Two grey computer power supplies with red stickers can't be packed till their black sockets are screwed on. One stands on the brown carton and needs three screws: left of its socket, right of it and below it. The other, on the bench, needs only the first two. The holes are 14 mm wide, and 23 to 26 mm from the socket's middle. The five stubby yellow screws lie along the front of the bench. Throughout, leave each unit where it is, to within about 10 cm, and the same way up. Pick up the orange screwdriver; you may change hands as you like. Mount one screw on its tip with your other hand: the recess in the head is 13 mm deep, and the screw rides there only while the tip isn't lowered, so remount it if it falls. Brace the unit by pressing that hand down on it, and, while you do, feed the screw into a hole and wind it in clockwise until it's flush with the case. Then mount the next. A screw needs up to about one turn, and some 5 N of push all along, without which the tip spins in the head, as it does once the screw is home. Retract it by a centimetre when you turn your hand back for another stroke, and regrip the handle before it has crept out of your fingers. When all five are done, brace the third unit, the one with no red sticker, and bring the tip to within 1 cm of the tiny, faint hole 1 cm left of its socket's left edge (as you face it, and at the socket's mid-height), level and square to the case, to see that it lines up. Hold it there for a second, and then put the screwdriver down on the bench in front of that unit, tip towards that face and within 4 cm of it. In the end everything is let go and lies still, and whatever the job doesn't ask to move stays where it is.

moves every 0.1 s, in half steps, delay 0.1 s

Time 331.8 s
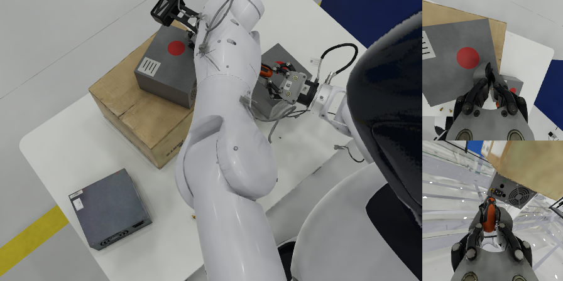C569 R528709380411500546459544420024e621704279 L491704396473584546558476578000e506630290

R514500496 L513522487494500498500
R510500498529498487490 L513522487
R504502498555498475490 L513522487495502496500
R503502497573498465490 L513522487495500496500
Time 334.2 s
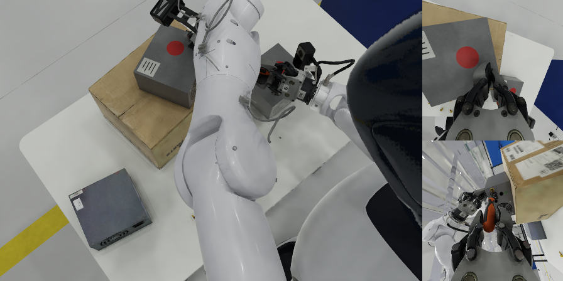C569 R527709379410499543482592464024e630704288 L491704396472584546558476578000e506629290

R497500500412500544490 L513522487494500498500
R497500500412502544490 L513522487494502498500
R498500499450500523490 L514522486494502495500
R500498500488500505490 L514522486494502495500
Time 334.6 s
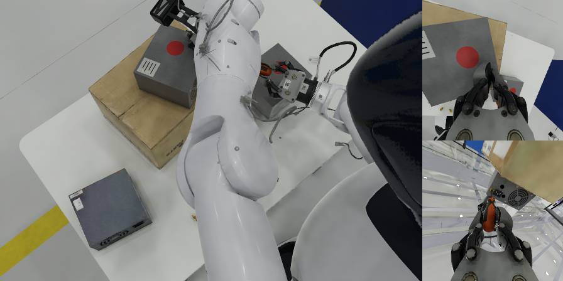C569 R527709381410499544460546421024e619705280 L491704396472584546558477578000e506630290

Re490500497 L516522487495500496500
L514522486495500496500
L514524486494502495500
L514524486494502495500
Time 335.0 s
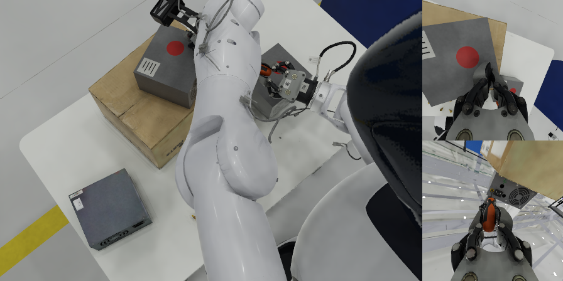C569 R527710381411500545460543419024e617705279 L491704396472584546558476578000e506630290

L513522487494500495500
L513522487494500498500
L513522487494500498500
L516522487495502496500
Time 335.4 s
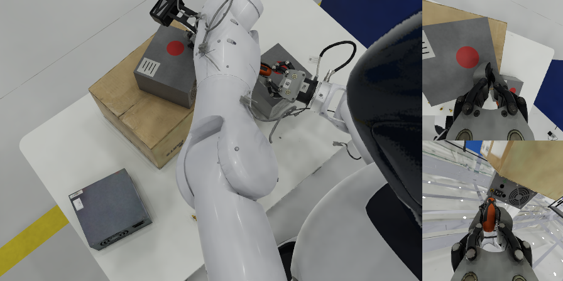C569 R527709381410500544460544419024e617705279 L491704396472584546558477578000e506630290

L516522487495502496500
L514524486494502495500
L513524487494500495500
L513522487494500495500
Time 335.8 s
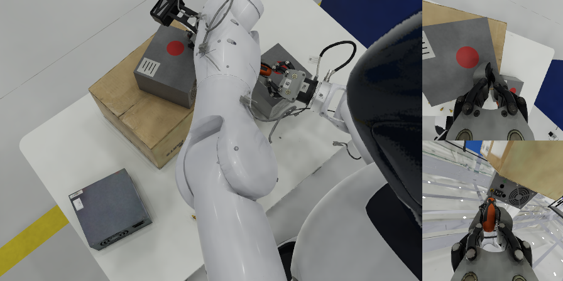C569 R527709381410500544460544419024e617705279 L491704396472584546558477578000e506630290

L514522486494500498500
L514522486
L515522489495502496500
L513522487495502496500
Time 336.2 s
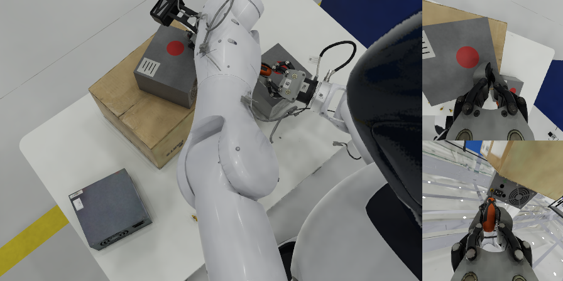C569 R527709381410500544460544419024e617705279 L491704396472584546558477578000e506630290

L514522486495502496500
L514524486494502495500
L514524486494500495500
L513522487495500496500
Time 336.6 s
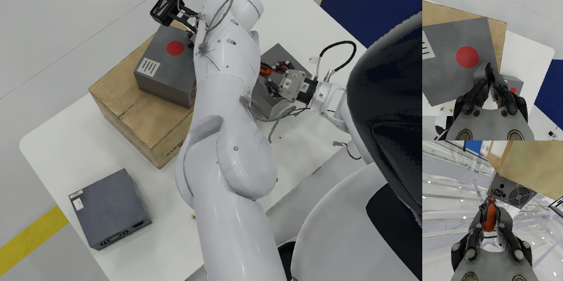C569 R527709381410500544460544419024e617705279 L491704396473584546558477578000e506630290

L513522487495500496500
L513522487494500495500
L515522489494502495500
L515522489494502498500
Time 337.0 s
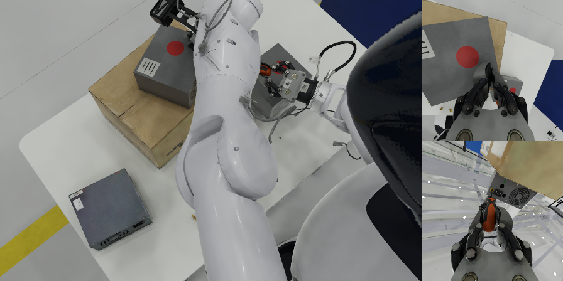C569 R527709381410500544460543419024e617705279 L491704396473585546558476578000e506630290

L513522487
L513522487
L513522487495500496500
L513522487495500496500
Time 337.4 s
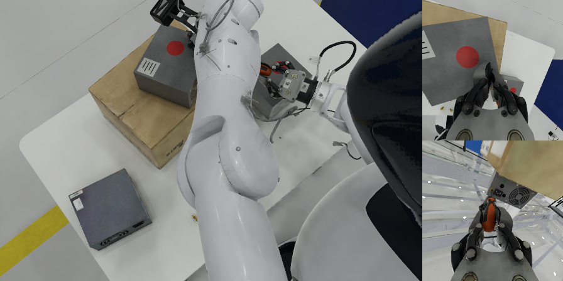C569 R527709381410500544460543419024e617705279 L491704396472585546558477578000e506630290

L513522487495502496500
L515522489495502496500
L513522487495500496500
L513522487495500496500
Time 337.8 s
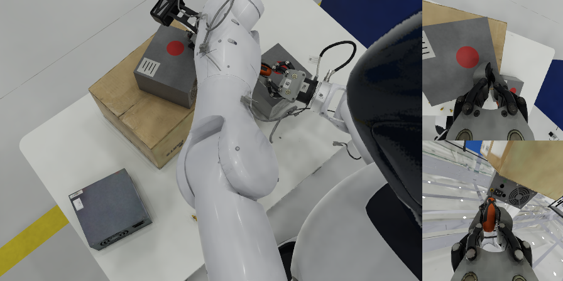C569 R527709381410500544460543419024e617705279 L491704396472584546558477578000e506630290

R507500495 L513522487494502495500
R515500492 L513522487494502495500
R529500487 L512514489495500496500
R537504484 L510504491
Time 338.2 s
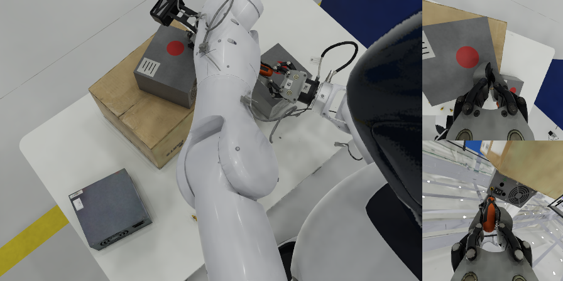C569 R529709380410499544460544419024e618704279 L491704396473585546558477578000e506629290

R526506490528500485490 L512486486495500496500
R513506497558500470490 L513468485495502496500
R503506497575498463490 L521464471496502499500
R501510496580498460490 L533472454494502498500
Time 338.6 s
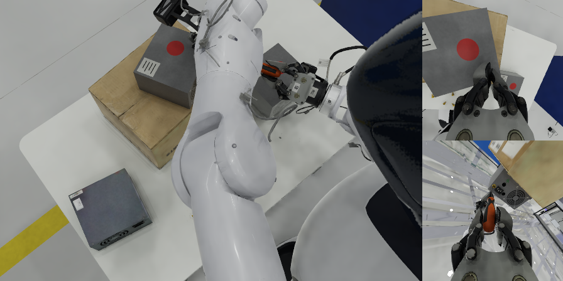C569 R532708378410498544467570437024e626704279 L494702393474586543559478578000e504625289

R501510496560498469490 L537484458494504498500
R506512489526500485490 L530502455494502498528
R510514488509502492490 L526518444493502499528
R510514488507502495490 L526522441491504498521
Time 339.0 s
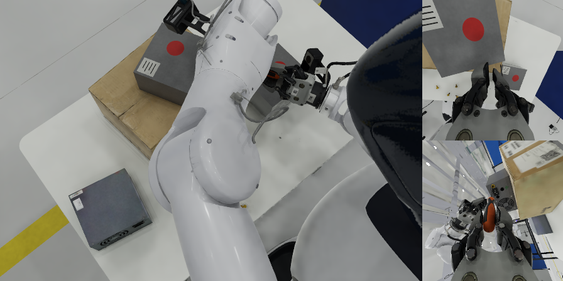C569 R532709376410498543481592465024e633703283 L500701384476588540559481578015e498617286

R515516482512502495490 L518530444493504496505
R521522471516504490490 L508538444494502498500e486476488
R525528466517504488490 L507546441494502498500e495476491
R517518480511504493490 L497526463495502503500
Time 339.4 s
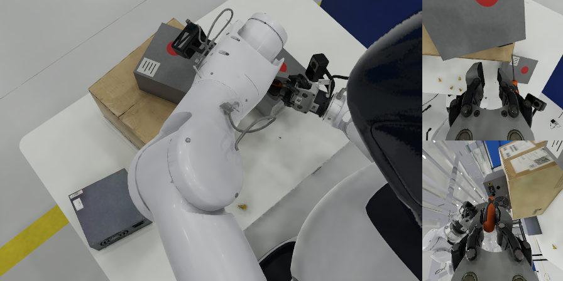C569 R535712372411498545485596476024e636701279 L505708372479591536560483578027e493614284

R517520480510504491490 L498528462494502501500
R521522471517504488490 L500538453496502499500
R527528465520504488490 L503548440491502498500e492492494
R519520477511504493490 L503532459494502498500e506488499
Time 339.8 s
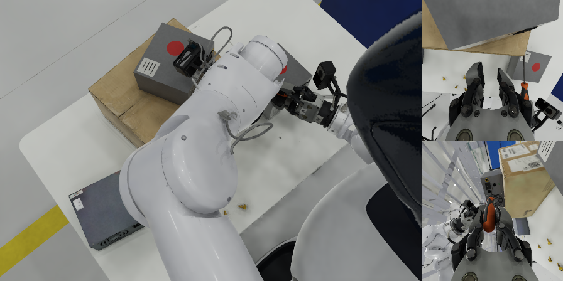C569 R538715366412498547491599488024e639699275 L505715364479592534562486577027e491612283

R519522477509504492490 L499528463496502502500
R523524469517504488490 L503538453494502501500
R527528465520504488490 L506550440491502498500
R518520478511504493490 L501530462494500498500
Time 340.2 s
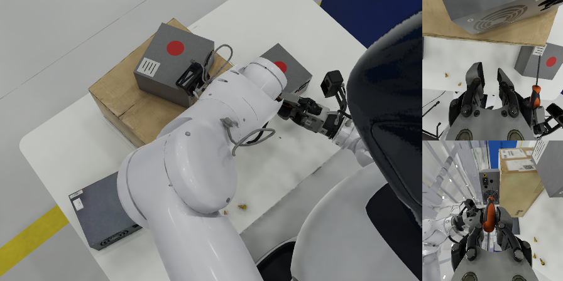C569 R542718361413497549497600501024e641696270 L506722355480593531563488577027e491612282

R518524478509504492490 L502530463494502498500
R523524469519506490490 L503540453494502498500
R528530463519506487490 L506550440491502498500
R529532462519504487490 L506548440491502498500
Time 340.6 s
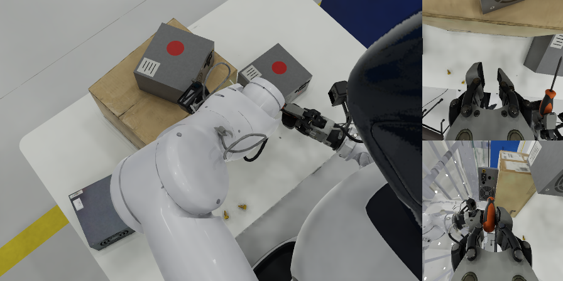C569 R545722355414496551504599513024e642693266 L507730347481594527564491576027e489614282

R531530463521506487490 L506548440494502498500
R528530466519506487490 L503546443494502498500
R529530465520506488490 L505548441491502498500
R533530463523506488490 L503548443491502498500
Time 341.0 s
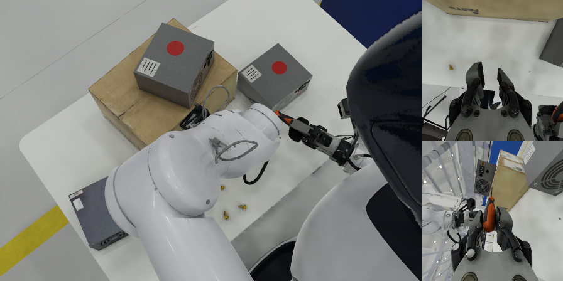C569 R549727347415495553513595529024e641689260 L508739336483596524565493575027e486618282

R530530467517506488490 L505542450493502499500
R532530464519506487490 L504542454493502499500
R532530462523506485490e506484487 L505544457494502498500
R528530469517506488490e521488499 L504538464
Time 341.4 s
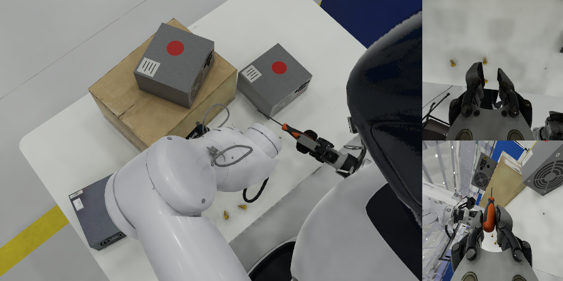C569 R554732340417493555522587544024e638687255 L509748327484597520566496575027e485622282

R521522468515502492490 L503532474496500499500e488530495
R519520471512502492490 L501528483496500499500e488530495
R521518478509504492490e520492504 L502524486
R520514483509504495490e534494515 L502518488497500497500
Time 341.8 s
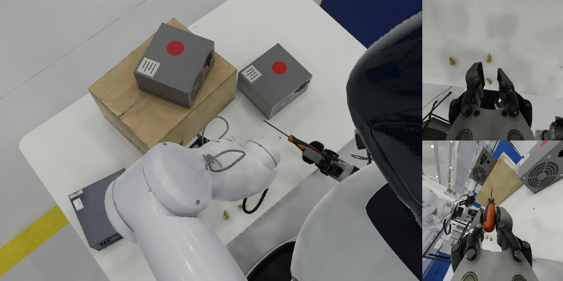C569 R558736335418492557529580553024e639686254 L509754322485597517567497574027e484628282

R512514479508500494490 L500516490
R509512486 L498510496
R509508492503502497490e532498521 L498510496
R510508491504502498490e538498526 L498514499499502502500
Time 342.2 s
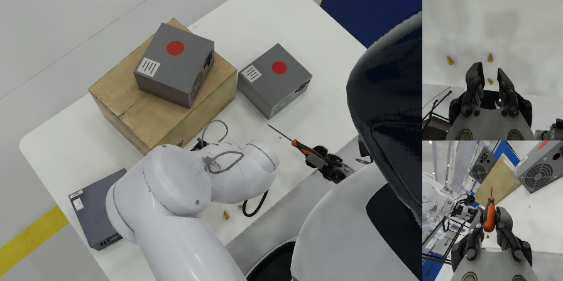C569 R560738333419492558532576557024e643685256 L510757320486598516567497574027e484630282

R507510482505498497490 L500516497
R508512484504500495490 L501516496e495520496
R509508492e517498511 L500510497e493514496
R507506495e518498513 L501504498
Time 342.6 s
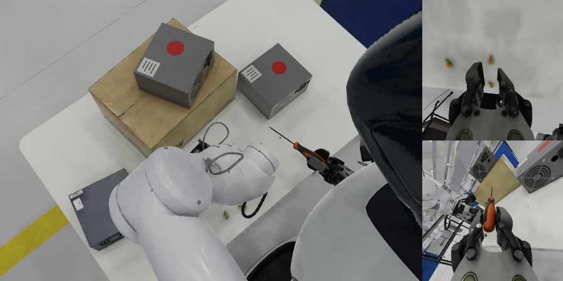C569 R561739331419491558534573559024e647685259 L509760320485598516568499573027e484632282

R505502497
R504502498
R506504499
R506504499
R504502498
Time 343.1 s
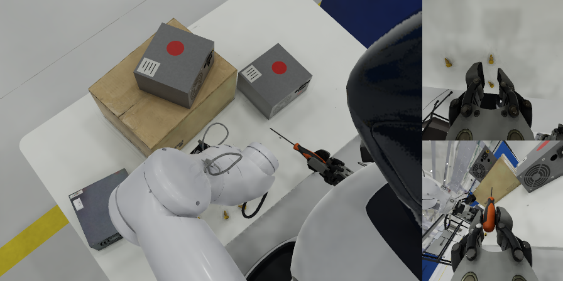C569 R561739330419491558534573559024e649685260 L509760320485598516568498574027e484633282

hold
hold
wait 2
L497510500498502499500
L497520500498506499500
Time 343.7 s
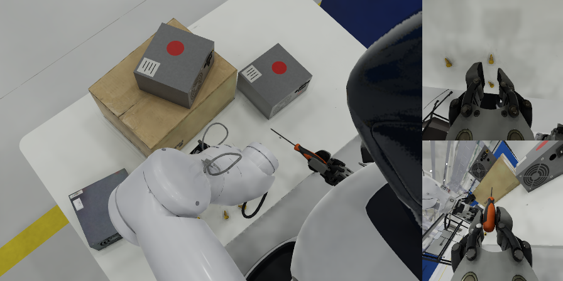C569 R561739330419491558534573559024e649684260 L509760320485598516568498573027e484634282

L493532502498506499500
L496542502498506499500
L496536502
L500526500e498530496
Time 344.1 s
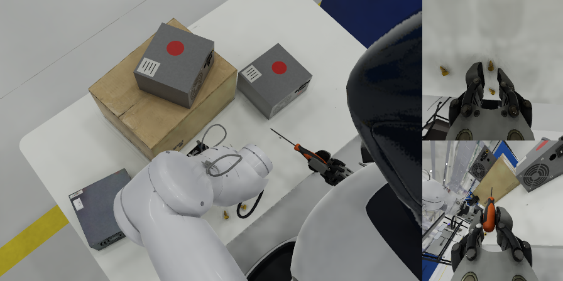C569 R561739330419491558534573559024e649684260 L508766321487598516570498571027e485637282

L502514501500500500479e495522493
L501506498500498500479
L504504501500500500487
L506504499
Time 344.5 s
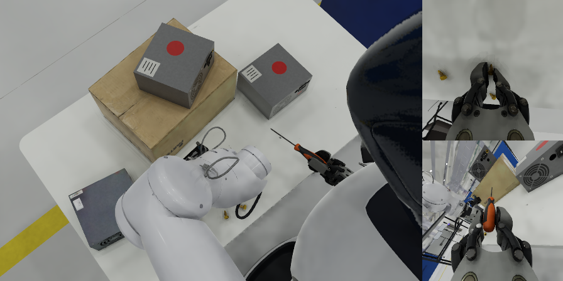C569 R561739330419491558534573559024e649684260 L507768321486598515571499571010e484641281

L506502499
L506502499
L506494499
L507484501
L516460521507498495491
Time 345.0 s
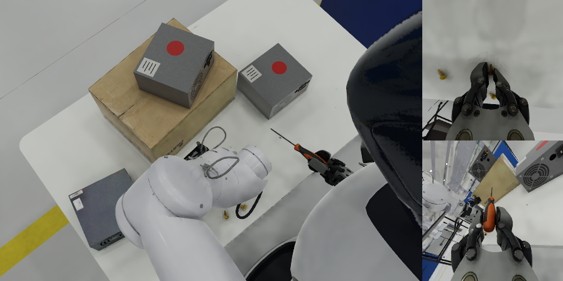C569 R561739330419491558534573559024e649684260 L508768321486598515571499571010e484640281

L520442542511494493491
L532434568515492492491
L541432586519492490491
L544430591522490489491
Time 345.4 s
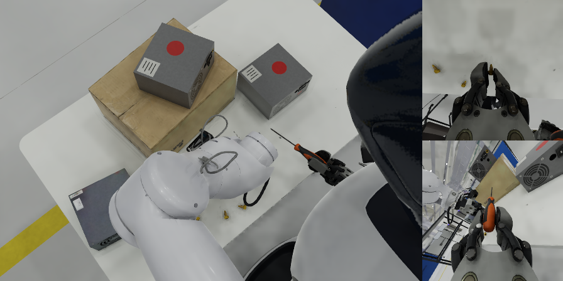C569 R561739330419491558534573559024e649684260 L513757330490597522567490573010e483635281

L547430594522490489491e502492501
L554434589520492488491e505500504
L559440583521490487491
L550460552516492490491
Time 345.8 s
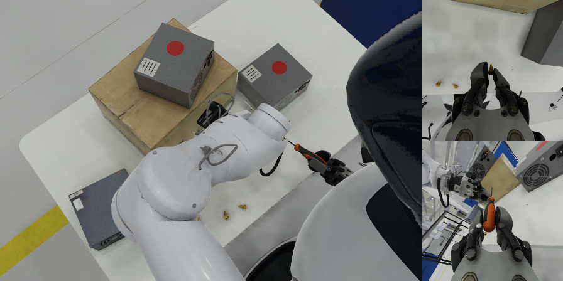C569 R561739330419491558534573559024e649684260 L522743349495593536560474575010e484633282

L543480523508498494491
L532492508504500495491
L526492506
L522492505503498497491
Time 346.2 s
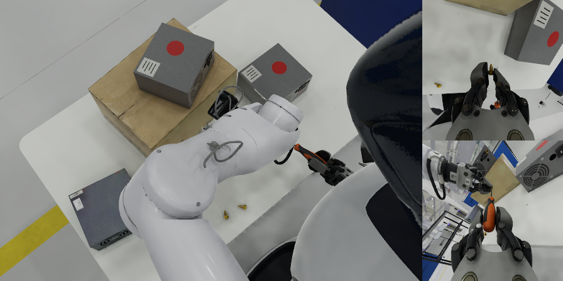C569 R561739330419491558534573559024e649684260 L529739354498591541557467575010e486633283

L519494505e500514500
L516496503e498514499
L514500499501498498491
L513498497
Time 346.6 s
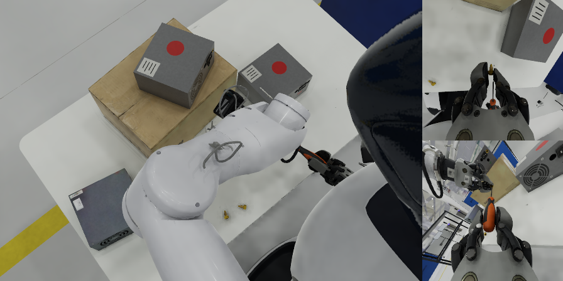C569 R561739330419491558534573559024e649684260 L532738355499591542556465575010e486635283

L518500494
L514500496
L510500498
L506500499
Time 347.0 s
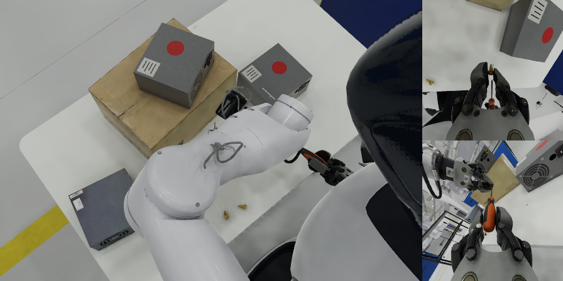C569 R561739330419491558534573559024e649684260 L533737355498590543555465576010e487636283

L506500499
L507500498
L507500498
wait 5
R496500505
R492500506
R488500508
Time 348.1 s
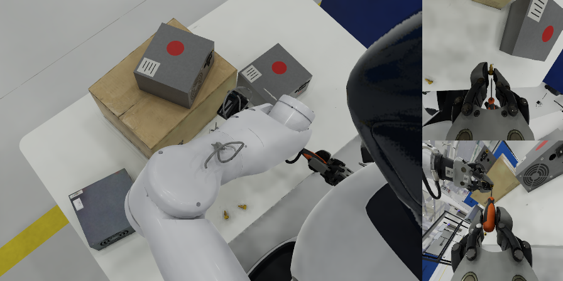C569 R561739330419492558534573559024e649685260 L534737354499590543556465575010e487636283

R485498511e511508522
R489498507e516506524
R487496503
R486496507
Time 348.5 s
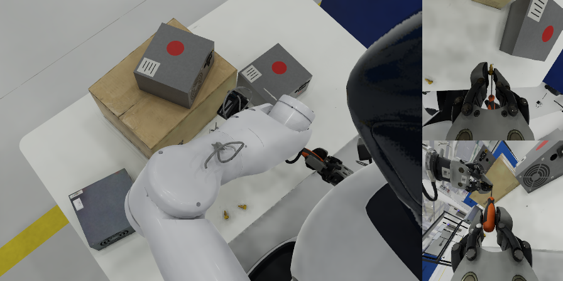C569 R559740332419492558535573559024e651686263 L534737354499590543556465575010e487636283

R488496508
R488496508
R485496511e503508515
R488496508e506506515
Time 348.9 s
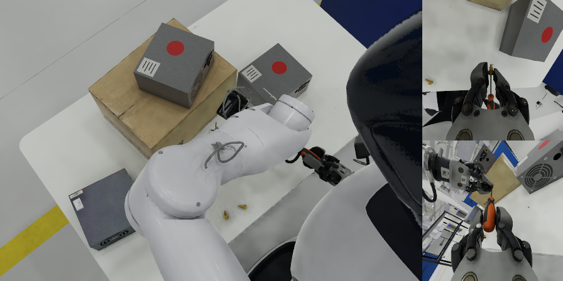C569 R558739333419492558534573559024e650686264 L534737355498590543555465575010e487636283

R492496506 L504502495
R495496506 L505502494
R496496505 L505502494
R497498503
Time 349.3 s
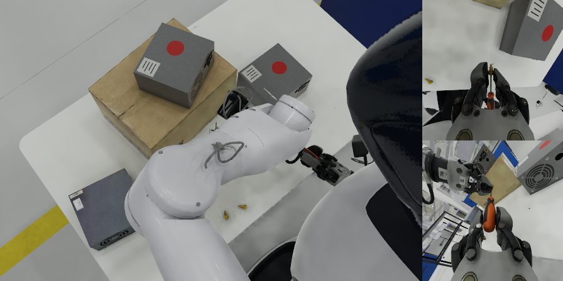C569 R557739333419492558534573559024e651687265 L534737354499590543556465575010e487636283

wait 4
L499500502500500500521
L499500502500500500521
L498492496500500500517
L498484493
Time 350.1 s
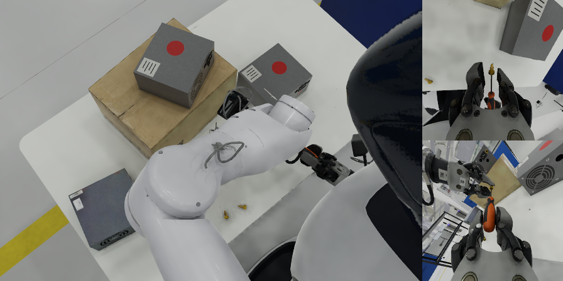C569 R556739334419491558534573559024e651687266 L534737354499590543556465575027e487635283

L495460493
L490442497503500503500
R497498503503500497490 L482432516503500505500
R495494509507498495490 L477432528502500507500
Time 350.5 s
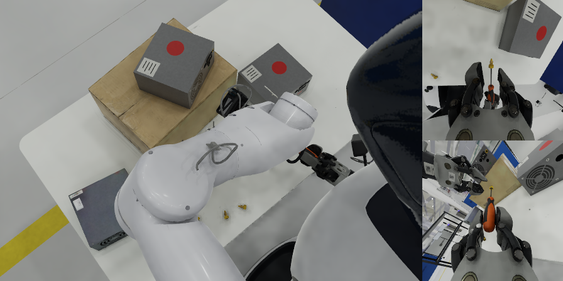C569 R556739334419492558535573559024e651687266 L533730353498590543556465575030e484630282

R494492511507498495490e507502514 L476440532502498507500
R488486524512498492490 L473442535502498507500
R480478530517496488490 L471440538502498507500
R480476530519496490490 L475446536502498507500e522448502
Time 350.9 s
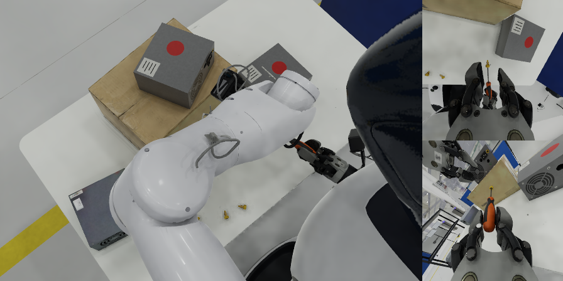C569 R554737337418492556538567564024e652688268 L528718358494590543557468576030e485623282

R481476536520496488490 L474448538502498507500e527444505
R477472543524496484490 L466444544504498511500
R483474536520496488490 L469458534504498508500
R481472539521496487490 L469468534502500507500
